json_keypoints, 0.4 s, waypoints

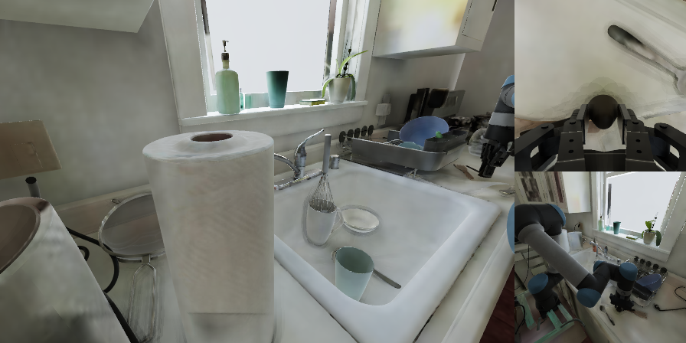R 297 -431 234, -1 1 -100, -42 91 1, 28. Camera 210 612 521, 76 -53 -38, -58 -82 -2
{"arm": {"points": [297.6, -431.8, 354.5, 307.1, -452.2, 234.2, 286.9, -409.1, 234.7]}}

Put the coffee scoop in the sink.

{"arm": {"points": [280.4, -273.6, 390.8, 285.3, -284.9, 271.0, 274.4, -267.8, 270.7]}}
